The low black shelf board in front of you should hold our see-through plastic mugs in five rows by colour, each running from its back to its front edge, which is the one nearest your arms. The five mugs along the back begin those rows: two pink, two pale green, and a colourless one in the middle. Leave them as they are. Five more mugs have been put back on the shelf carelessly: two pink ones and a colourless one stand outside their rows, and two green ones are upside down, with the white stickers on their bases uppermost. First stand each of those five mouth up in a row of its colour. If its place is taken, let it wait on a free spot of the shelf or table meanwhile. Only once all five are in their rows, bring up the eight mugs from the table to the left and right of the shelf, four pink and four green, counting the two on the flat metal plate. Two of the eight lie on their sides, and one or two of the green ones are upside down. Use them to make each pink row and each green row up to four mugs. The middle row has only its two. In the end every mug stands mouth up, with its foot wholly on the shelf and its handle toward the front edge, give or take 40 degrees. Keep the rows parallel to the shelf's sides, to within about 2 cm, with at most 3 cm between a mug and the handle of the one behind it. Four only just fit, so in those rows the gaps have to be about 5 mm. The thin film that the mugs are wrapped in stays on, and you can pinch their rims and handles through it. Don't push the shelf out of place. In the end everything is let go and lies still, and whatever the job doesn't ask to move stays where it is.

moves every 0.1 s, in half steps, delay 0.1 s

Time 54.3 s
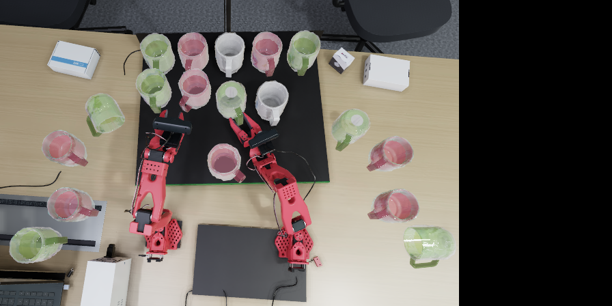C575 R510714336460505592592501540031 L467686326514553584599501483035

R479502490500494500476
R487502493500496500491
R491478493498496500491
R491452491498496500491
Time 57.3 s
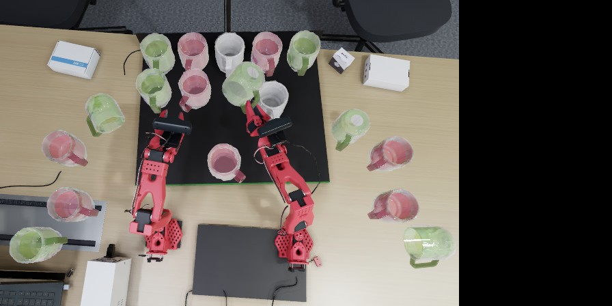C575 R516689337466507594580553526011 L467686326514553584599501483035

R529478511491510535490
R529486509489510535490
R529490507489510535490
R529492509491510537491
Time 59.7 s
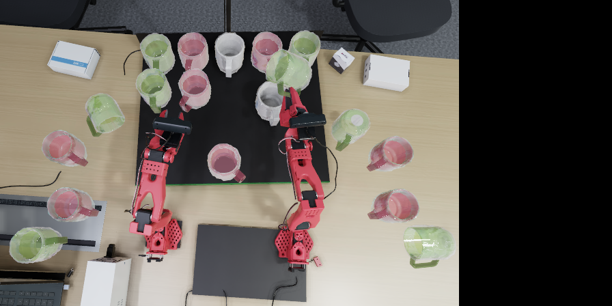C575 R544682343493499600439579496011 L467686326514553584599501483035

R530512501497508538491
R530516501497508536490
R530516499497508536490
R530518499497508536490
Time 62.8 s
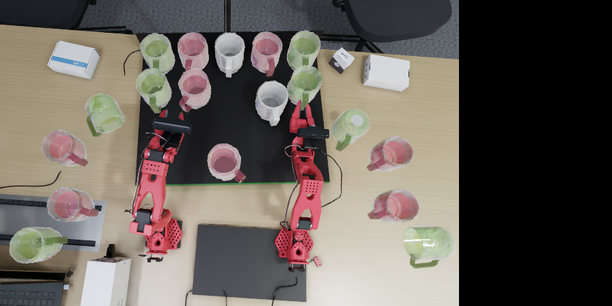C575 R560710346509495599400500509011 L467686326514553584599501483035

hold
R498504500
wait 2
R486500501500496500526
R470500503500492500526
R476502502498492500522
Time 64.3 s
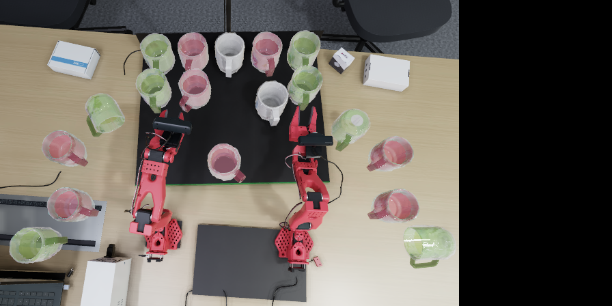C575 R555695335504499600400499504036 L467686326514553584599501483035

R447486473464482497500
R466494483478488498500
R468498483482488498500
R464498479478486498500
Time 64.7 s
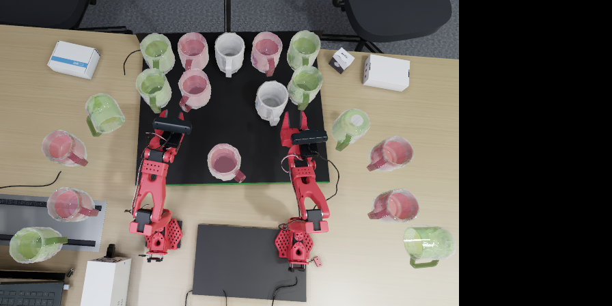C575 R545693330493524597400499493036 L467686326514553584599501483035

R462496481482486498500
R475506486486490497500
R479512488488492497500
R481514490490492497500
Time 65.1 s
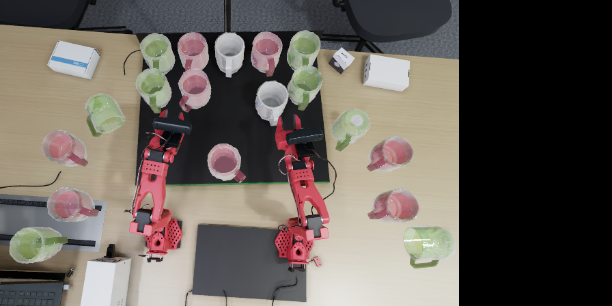C575 R540693326488535593401499487036 L467686326514553584599501483035

R483512489492492499500
R485514489492494497500
R483514489490494497500
R483516489490494497500
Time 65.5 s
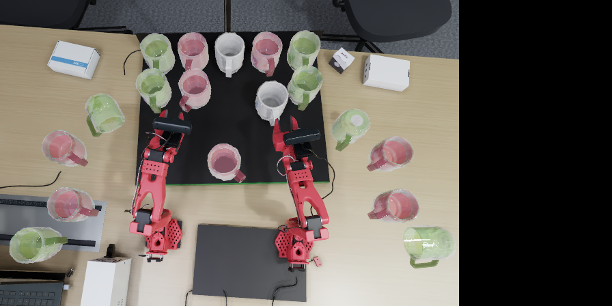C575 R538694325485539591401499484036 L467686326514553584599501483035

R487512491494494499500
R491508493496496498500
R493508495
R494506497
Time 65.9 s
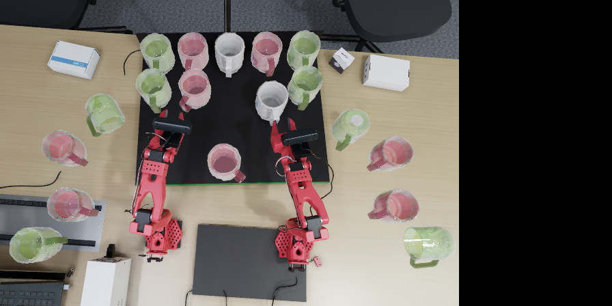C575 R537695325484541590401499483036 L467686326514553584599501483035

R494506497
R494506497
R496504496
R496504498
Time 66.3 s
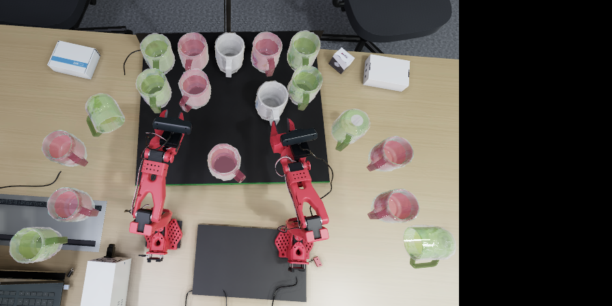C575 R537696324484542589402499482036 L467686326514553584599501483035

hold
hold
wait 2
R501512510
R500522522
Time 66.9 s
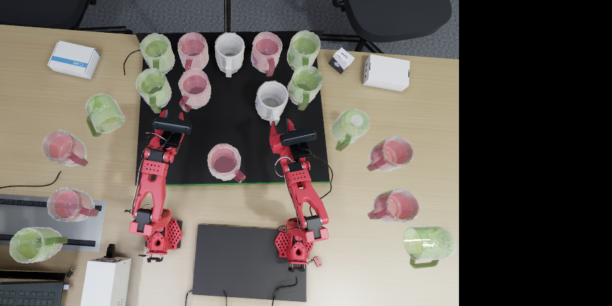C575 R536697324483543589402499482036 L467686326514553584599501483035

R499526528
R497516532
R497518532
R497518532
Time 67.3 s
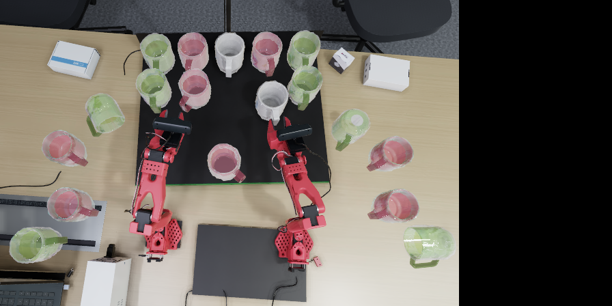C575 R535703329483546587402500482036 L467686326514553584599501483035

R500508520
R503498508
R515494507502506502465
R527494508502510502465
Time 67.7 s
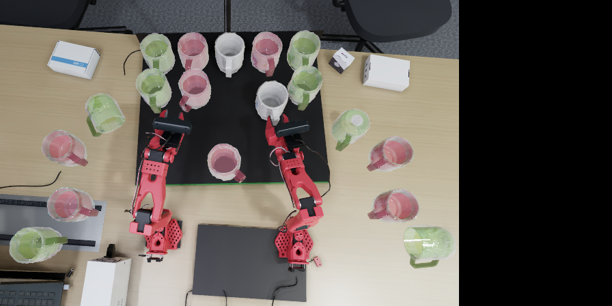C575 R535705332483545588402500482030 L467686326514553584599501483035

R521494506504506500476
R510494505504504500489
R508472501502504502489
R510448499502504500489
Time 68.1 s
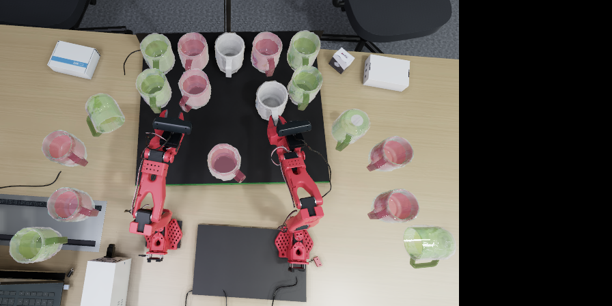C575 R537705332485546588401499484012 L467686326514553584599501483035

R508432499
R508422501510502501490
R507440505512502503490
R505466506510502503490
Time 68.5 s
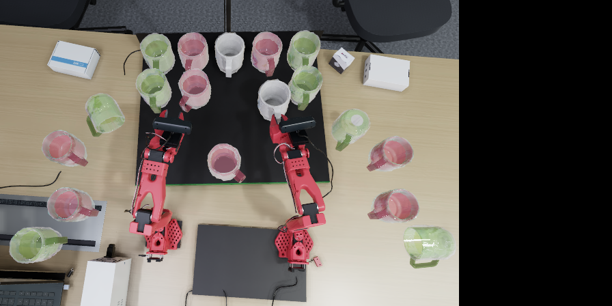C575 R537699330486551585401500484012 L467686326514553584599501483035

R506482503508502501490
R507482505508502501490
R505482506508502501490
R505482506508502501490
R504484504506502501490
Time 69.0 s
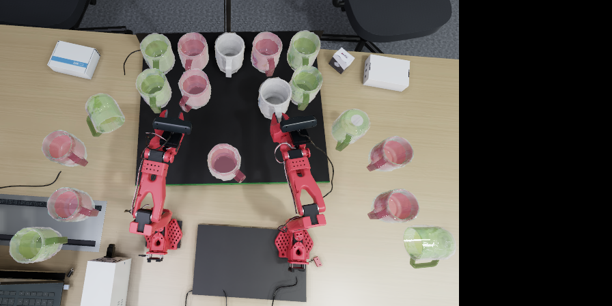C575 R538696331486549586401500485012 L467686326514553584599501483035

R502488504
R500492502
R502496500
hold
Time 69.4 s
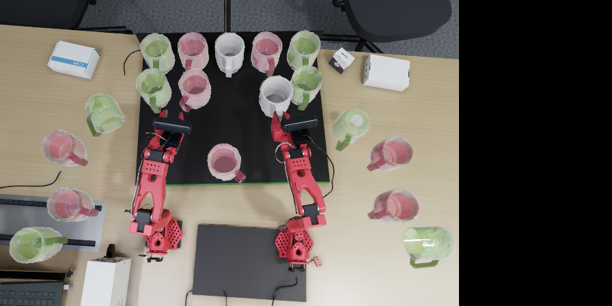C575 R538695331487547587401500485012 L467686326514553584599501483035

hold
hold
hold
R471502511500492500490
R442502523500482500490
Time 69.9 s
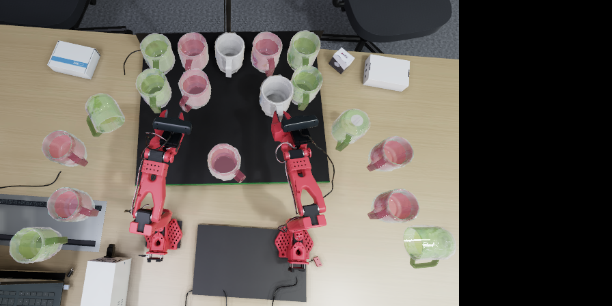C575 R538694332486546588401500485012 L467686326514553584599501483035

R440506522498482500490
R437506516496482500490
R436508520496482498490
R443506513498484500490
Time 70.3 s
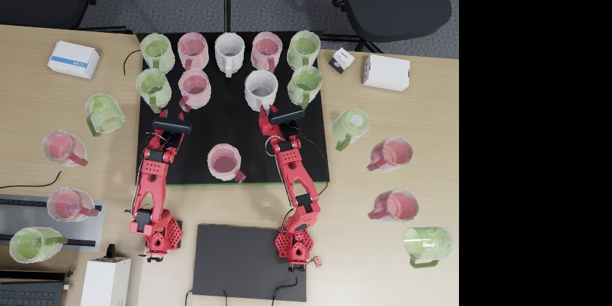C575 R527694336477546586403500474012 L467686326514553584599501483035

R441504511498486500490
R437508514496484500490
R445508509498486500490
R458518506500490500490
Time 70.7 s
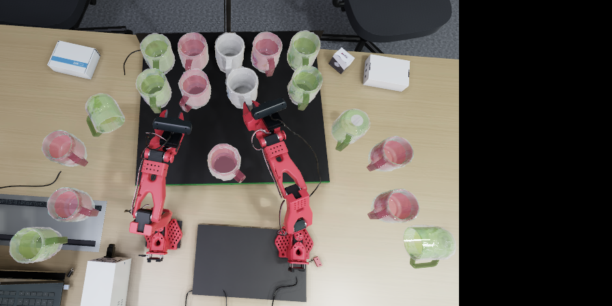C575 R515695339468547582407500464012 L467686326514553584599501483035

R473532508498494500490
R477536508
R480526504
R486518503
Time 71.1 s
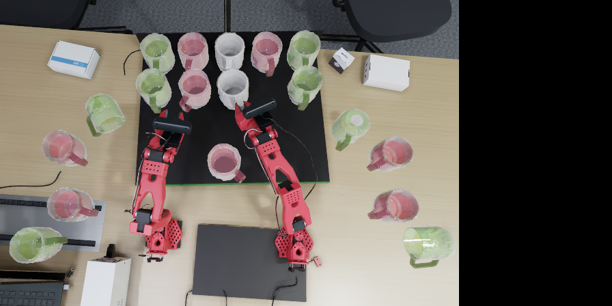C575 R510701341466548581408500461012 L467686326514553584599501483035

R494522503
R492520503
R494514501
R496518500
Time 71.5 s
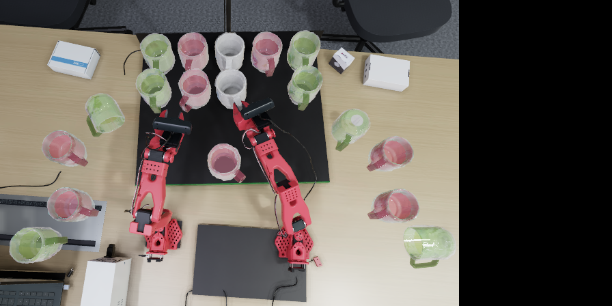C575 R509703342465547581408500461012 L467686326514553584599501483035

R494516501
R492520503
R494516503
R496514498
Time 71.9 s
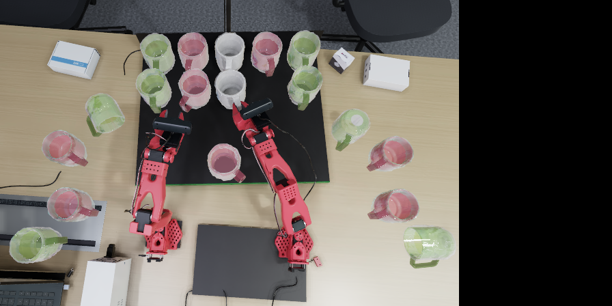C575 R509705343465546581408500461012 L467686326514553584599501483035

R496512496
R496510498
R496512496
R496508496
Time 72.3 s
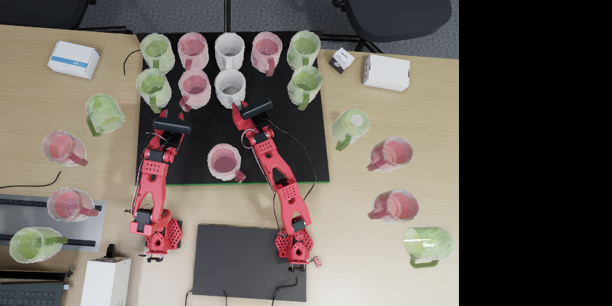C575 R509705343465546582408500461012 L467686326514553584599501483035

R496510496
R498508498
R500506498
R498504498
R498504498
R498504498
hold
R498504498
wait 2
R492500497500498500525
R483500493500494500525
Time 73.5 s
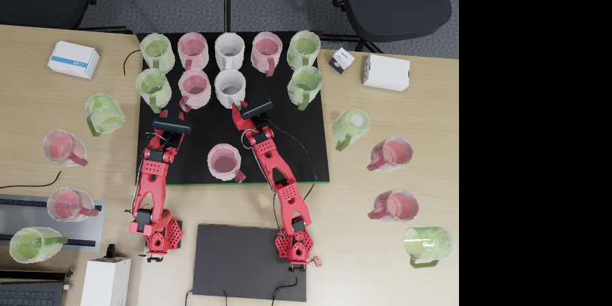C575 R508705343464546582408499460014 L467686326514553584599501483035

R488502495500496500521
R504498502500500500506
R515472487
R522446472
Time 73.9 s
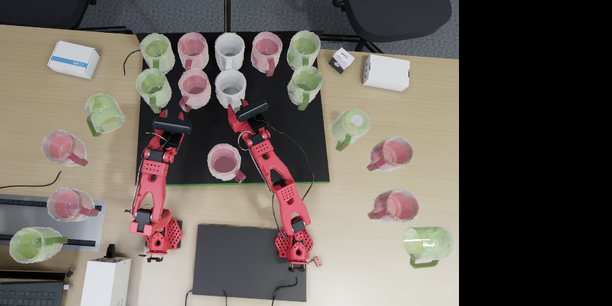C575 R506704341462546580410499457036 L467686326514553584599501483035

R520444456500500500500
R515460446498496498500
R504478435498492498500
R498492432500488498500
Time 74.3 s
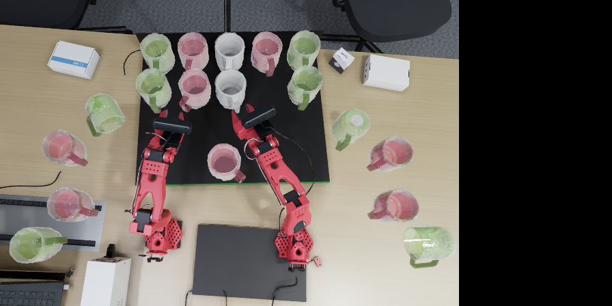C575 R508693331460545580411499455036 L467686326514553584599501483035

R496504434498488498500
R502504436498490498500
R504500433500488498500
R504502435500488498500
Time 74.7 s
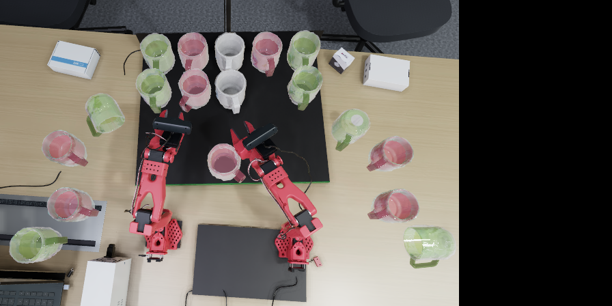C575 R507692317453545576415499447036 L467686326514553584599501483035

R508504435500488498500
R512506433500488498500
R512508437500488498500
R514510436500488498500
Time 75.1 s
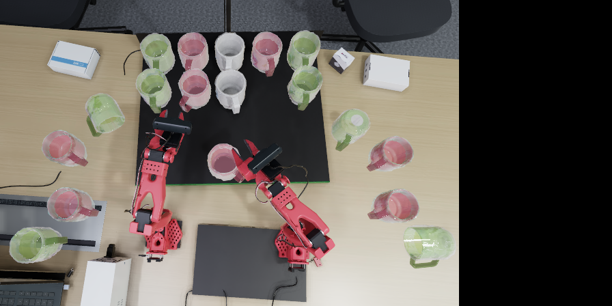C575 R508691303445543572421499439036 L467686326514553584599501483035

R519510438500488498500
R519510444500490498500
R513510465500494498500
R512512475500496498500
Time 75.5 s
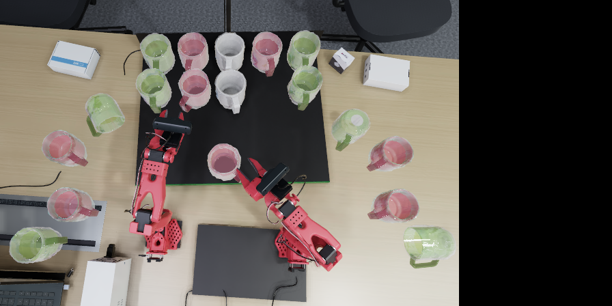C575 R510691290438542567426499433036 L467686326514553584599501483035

R514516475500496496500
R512516479500496498500
R511514483
R509512485500498498500
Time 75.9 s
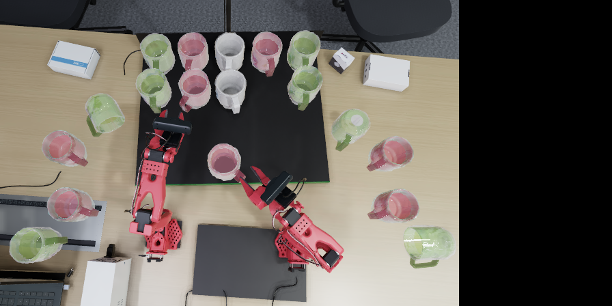C575 R512694285436542564429499430036 L467686326514553584599501483035

R509510487
R509510489500498498500
R507510489
R507510489500498498500
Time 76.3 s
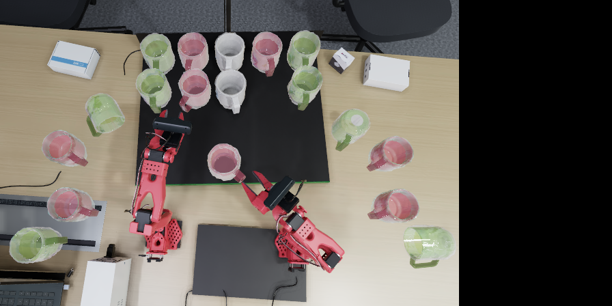C575 R513695283435542563430499428036 L467686326514553584599501483035

R505508493
R502504498
R502504500
R502502502
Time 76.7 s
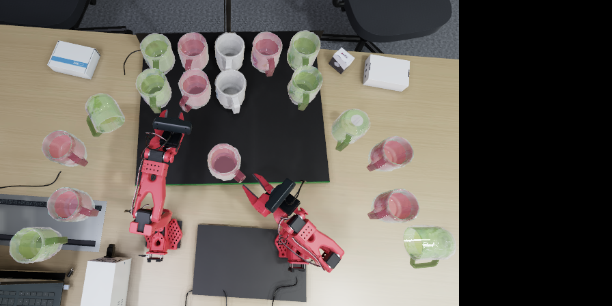C575 R514696281434542562431499427036 L467686326514553584599501483035

R504502502
R502502502
hold
hold
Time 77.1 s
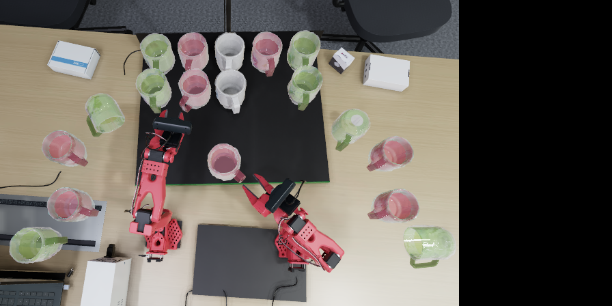C575 R514696281434542562431499427036 L467686326514553584599501483035

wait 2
R493512509
R486524517
R484530522
R484528522
R482526520
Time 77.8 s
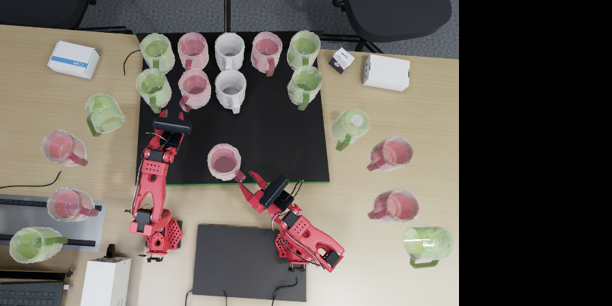C575 R511700284434543562431499428036 L467686326514553584599501483035

R482526520
R491516511
R498502504
R507498509500506500465
